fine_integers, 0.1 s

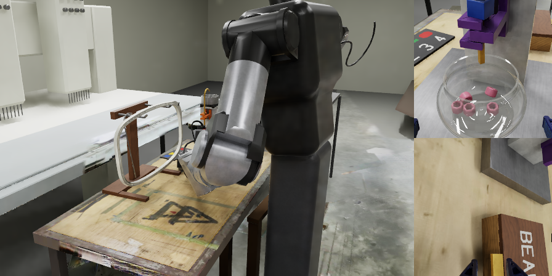R 231 -272 56, 36 76 -54, 68 18 71, 23. L 275 -11 44, 46 -86 -22, -88 -47 0, 96. Camera -344 993 497, 49 -82 -30, -86 -52 0
23060,-27198,5604,-13105,-23625,-14776,2304,27499,-1094,4436,17548,-10519,14079,9553

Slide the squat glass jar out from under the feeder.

23056,-27199,5618,-13107,-23622,-14799,2400,27766,-1655,4249,17542,-10531,14072,9574
